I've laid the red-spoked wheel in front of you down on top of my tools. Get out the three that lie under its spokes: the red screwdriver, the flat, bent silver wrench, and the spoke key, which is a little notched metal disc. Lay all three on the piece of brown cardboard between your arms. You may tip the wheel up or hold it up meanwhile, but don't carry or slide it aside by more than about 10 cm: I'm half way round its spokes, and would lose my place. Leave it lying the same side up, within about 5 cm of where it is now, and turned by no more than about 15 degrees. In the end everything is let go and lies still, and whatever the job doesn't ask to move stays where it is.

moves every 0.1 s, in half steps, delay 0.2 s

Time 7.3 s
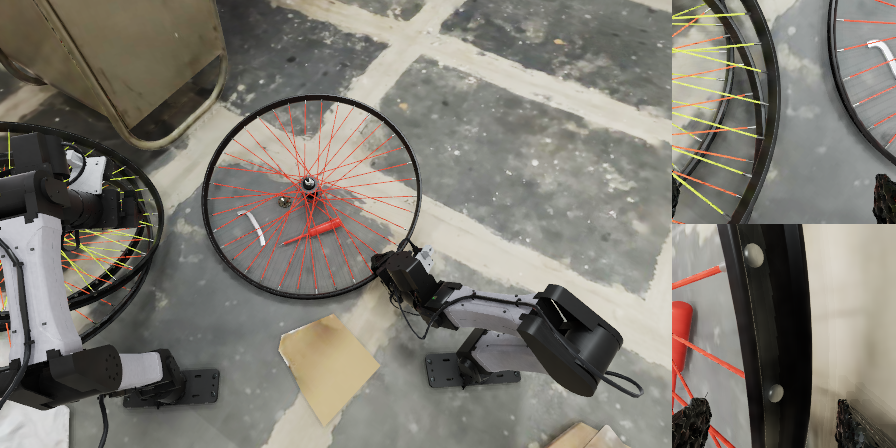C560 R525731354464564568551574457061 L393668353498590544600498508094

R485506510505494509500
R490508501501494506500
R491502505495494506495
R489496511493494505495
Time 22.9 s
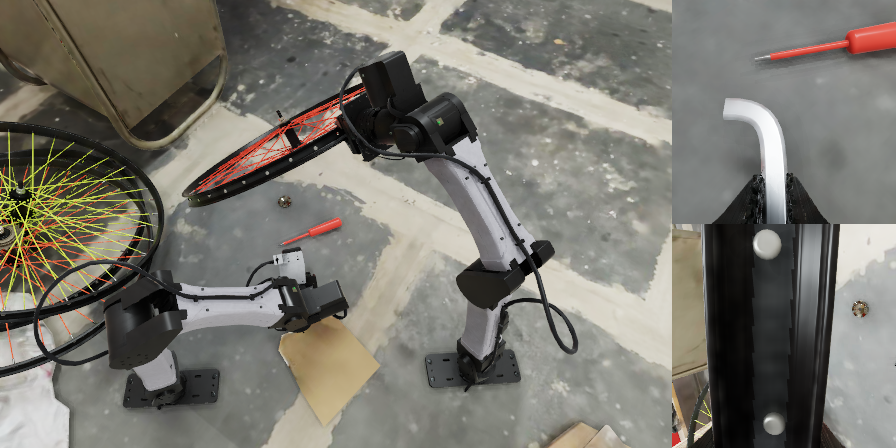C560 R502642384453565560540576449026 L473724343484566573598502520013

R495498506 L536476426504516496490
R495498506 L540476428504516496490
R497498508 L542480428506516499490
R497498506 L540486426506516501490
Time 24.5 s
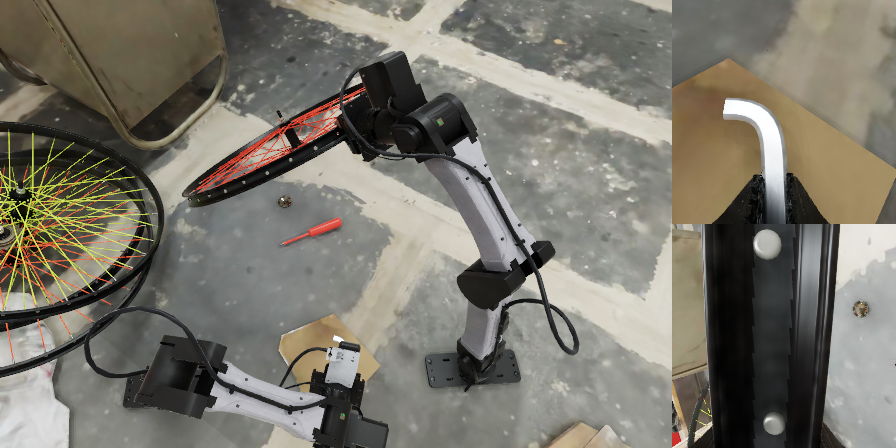C560 R502642384453565560540576449026 L501726296515566574598502479013

R495498508 L498544496
R495498506 L492536497
R495498506 L492530499
R495498506 L492524499
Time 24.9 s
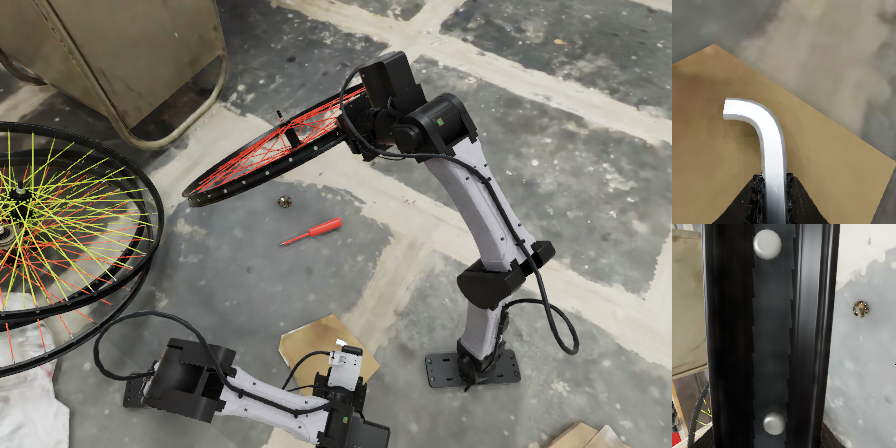C560 R502642384453565560540576449026 L503730295516566574598501478013

R495498506 L490526501
R497498508 L488528501
R497498508 L488528501
R495498506 L490526501
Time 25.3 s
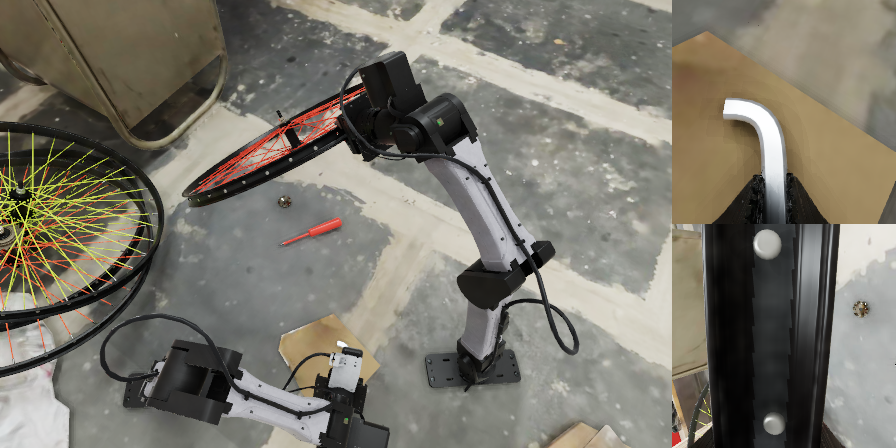C560 R502642384453565560540576449026 L503733295516566573598500478013

R495498506 L490520501
R495498506 L490514501
R495498506 L488514499
R495498506 L486514500
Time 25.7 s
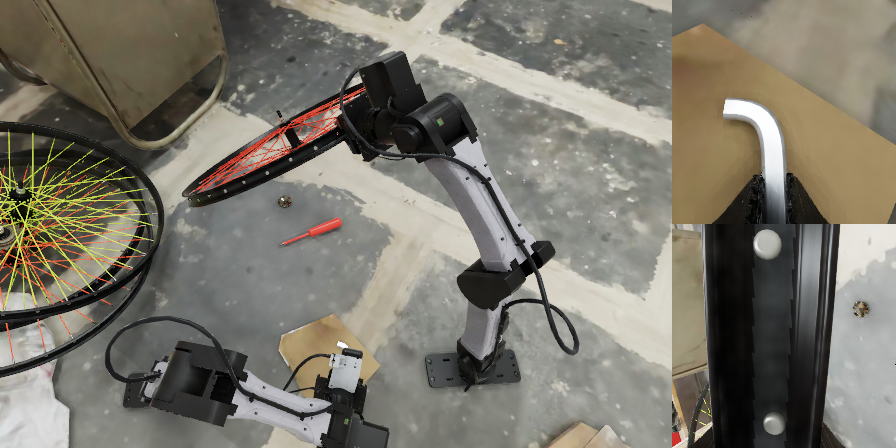C560 R502642384453565560540576449026 L503735295516565574598500478013

R495500506 L486514500
R495498506 L486514500
R495498506 L486514498
R495498508 L486514498
R497498508 L488514499
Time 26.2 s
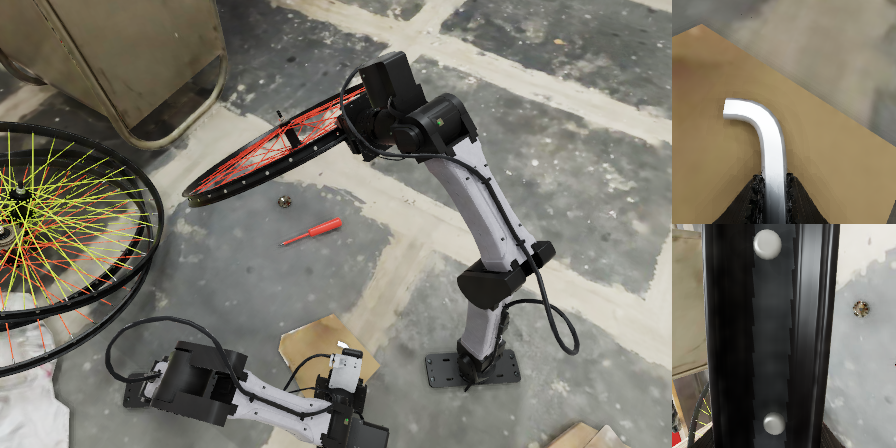C560 R502642384452565560540576449026 L503735295517565574598499478013

R497498508 L488514497
R495498506 L488512497
R495498506 L488514497
R495498506 L488514497
R495498506 L488514497
R495498506 L488512497
R495498506 L488514497
R495498506 L488512497
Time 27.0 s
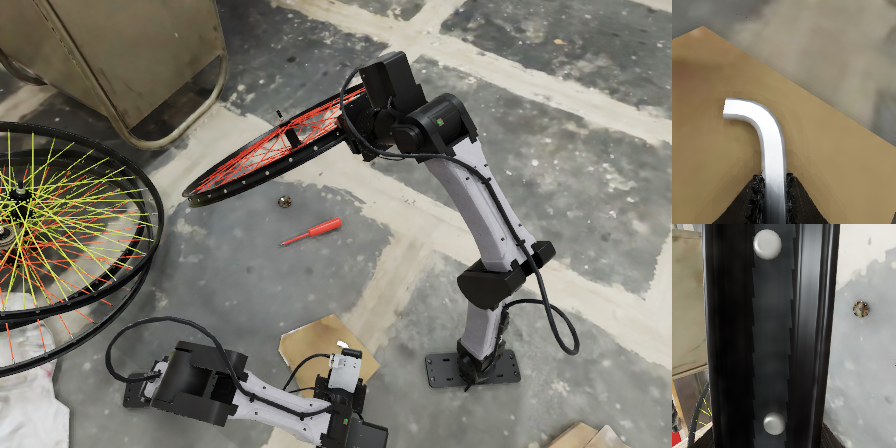C560 R502642384452565560540576449026 L503735296517564575598499478013

R495498506 L488512497
R495498506 L488512497
R497498508 L488512497
R495498508 L490512495
R495498506 L490512495
R495498506 L490512495
R495498506 L490512495
R495498506 L490512495
R495498506 L490512495
R497498508 L490510495
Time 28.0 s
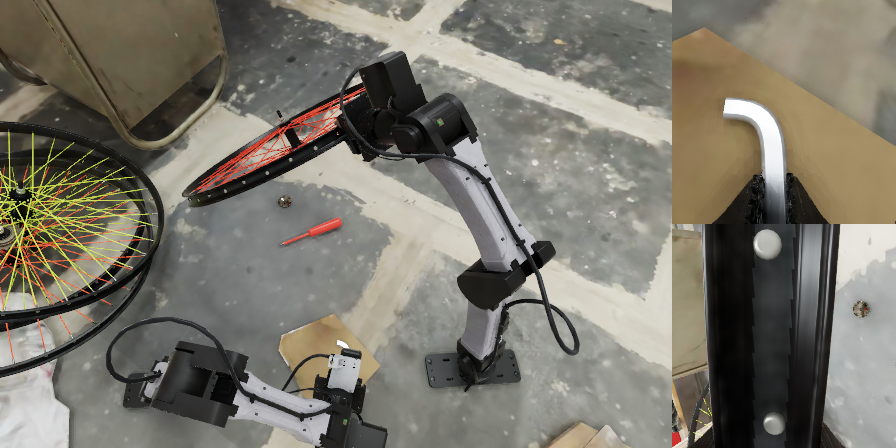C560 R502642384452565560540576449026 L503735296517563575598500478013

R497498508 L490510497
R495498506 L492510497
R495498506 L492510497
R495498506 L494510495
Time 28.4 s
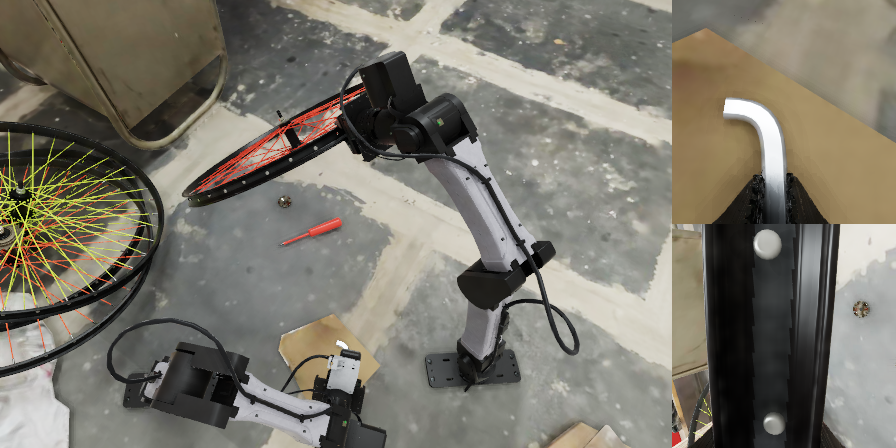C560 R502642384452565560540576449026 L503735296517563576597500478013

R495498506 L494510497
R495500506 L498508500496498502490
R495498506 L504510502498498500490
R497498508 L504508500498500500516
R495498508 L504508500496500500516
R495498506 L504508498496500500513
R495498506 L500508500
R495498506 L500508500
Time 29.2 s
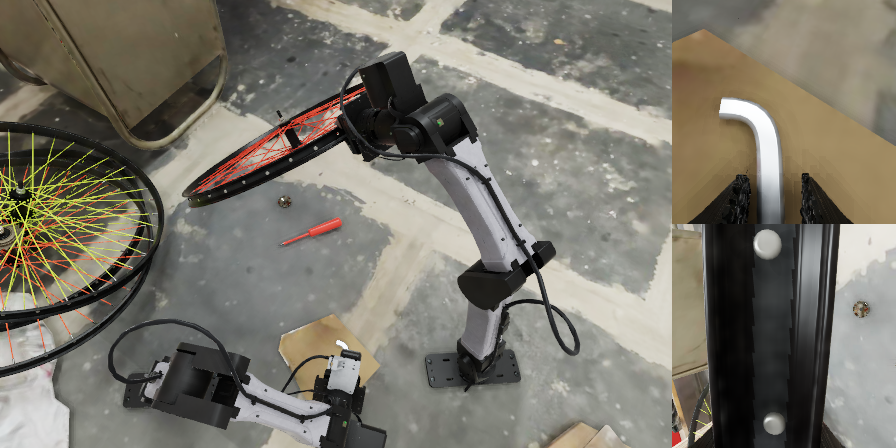C560 R502642384452565560540576450026 L503735296518562577598499478027

R495498508 L500508500
R493492511504500502500 L500482500
R488484515508500505500 L500456500
R484474520511500509500 L497428506
R479464526517500512500 L497400512496504502500
R479460530519500514500 L502388514496504496500
R476454534520500516500 L498388538497512494500
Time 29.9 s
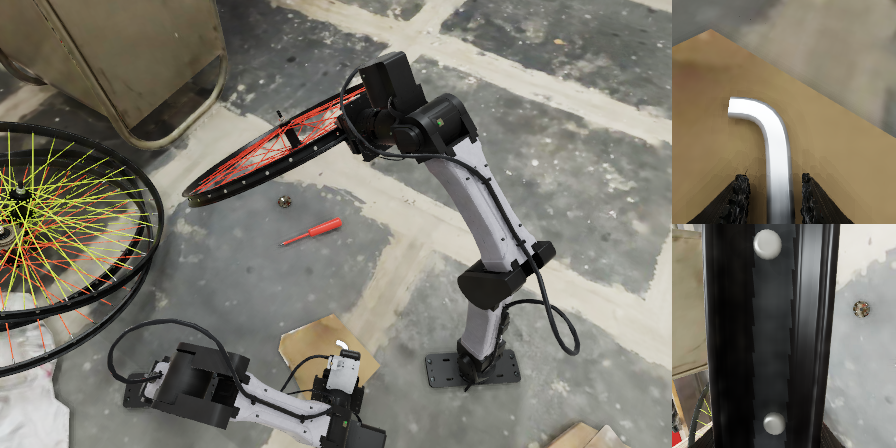C560 R502642384452564560540577450026 L502735296516563576597502478028

R476456532520500516500 L489404563499518494500
R477460530519500514500 L479422578500522498500
R477462528517500514500 L483440581500526496506
R479466526515500512500 L498450576501532492506
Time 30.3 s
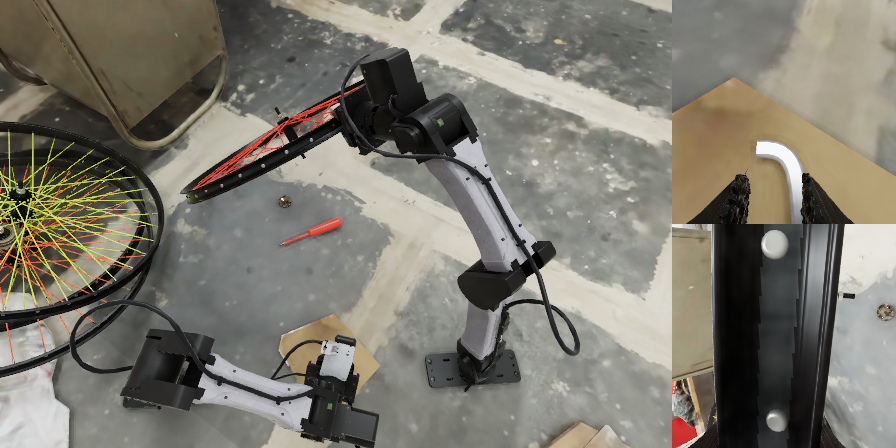C560 R500638386449557564536582455026 L498724302519564575597502474028

R479468526515500512500 L502456573501534490500
R481472524513500509500 L506456575502536486500
R483474524513500509500 L514452576502538482500
R486480521509500507500 L516452576502538482500
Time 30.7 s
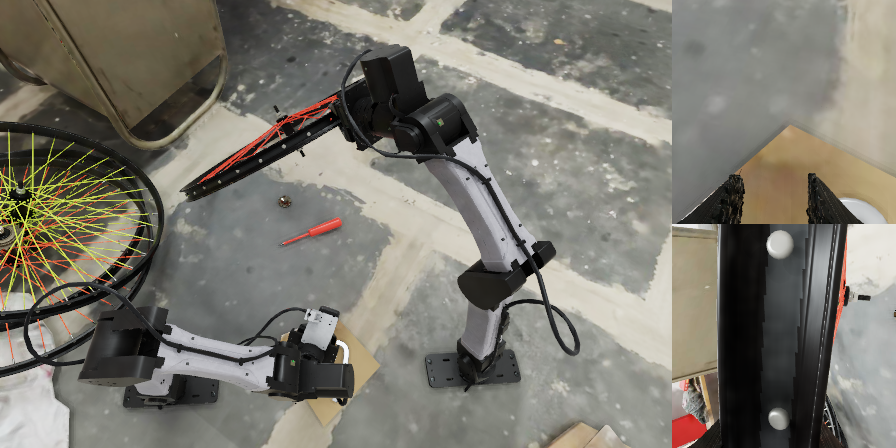C560 R499635388447554566533584458026 L490723315522566572593507465033

R486482521509500507500 L520448577504540480505
R486482519509500507500 L520446577506542481505
R486484519509500507500 L520444575506542479500
R486484519507500507500 L520440577509544477500
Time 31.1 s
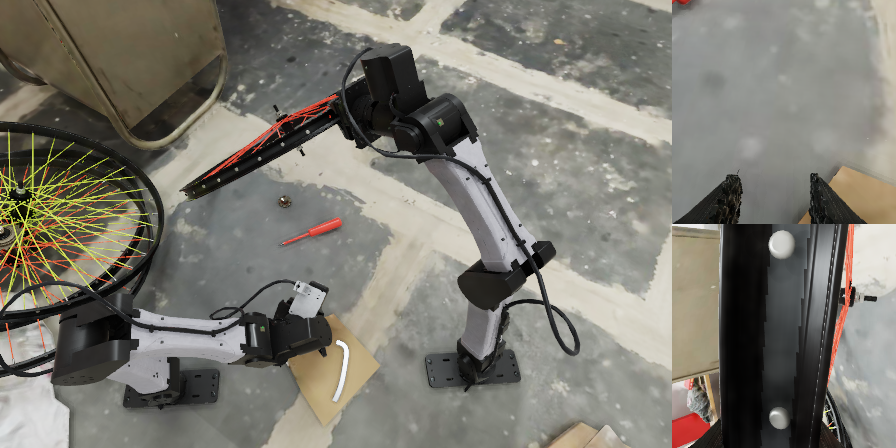C560 R499634388447552567533585459026 L484724328529569566589506454036

R486486517508500505500 L522438579511544477500
R486488517508500505500 L520436577513544477500
R488488517508500505500 L520434577515546477505
R488490517506500505500 L520434579515548475505
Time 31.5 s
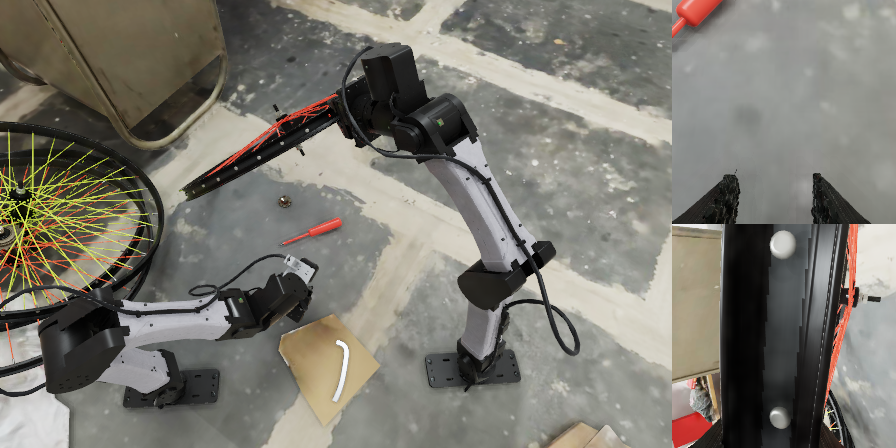C560 R499634388447551567532586460026 L479726341537572559583504444037

R488490517506500505500 L518436578517548478500
R488490517506500505500 L521440583519548478500
R488490517506500505500 L529440588520548480500
R488490517506500505500 L534430596523546476500
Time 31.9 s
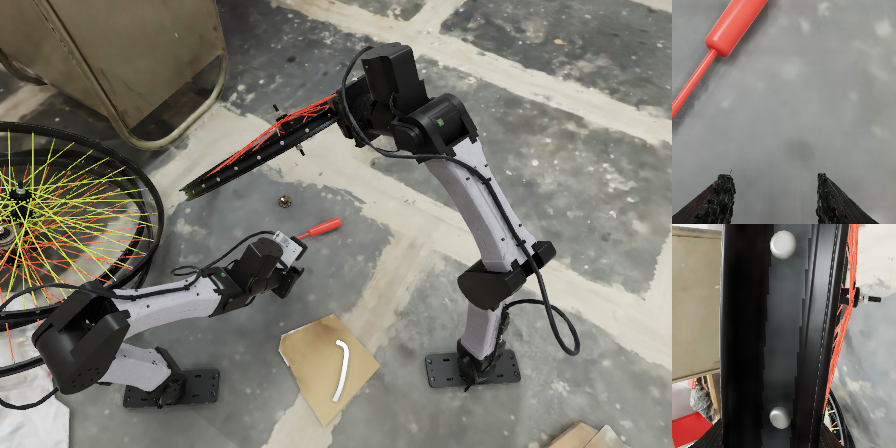C560 R499634388447551567532586460026 L473726352545573552576499435042

R486490515506500505500 L546428596527542477500
R486490515506500505500 L553434586527538477500
R488490515506500505500 L556442577526534479500
R488492517506500505500 L551442570526528481500
